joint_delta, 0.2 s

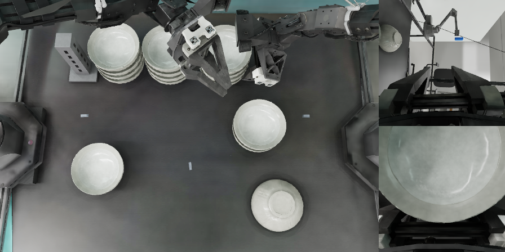R joints -40 12 37 48 28 -83, 203 -125 36, -2 49 -87, 100 4 -1, 64. L joints 29 22 1 -87 77 22, 54 -52 268, -77 -63 -12, -10 -8 99, 37. Camera -162 -4 799, 26 1 -96, 1 -100 -1

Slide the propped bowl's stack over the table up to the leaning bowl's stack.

R501502492507497499501 L506505502494504500501
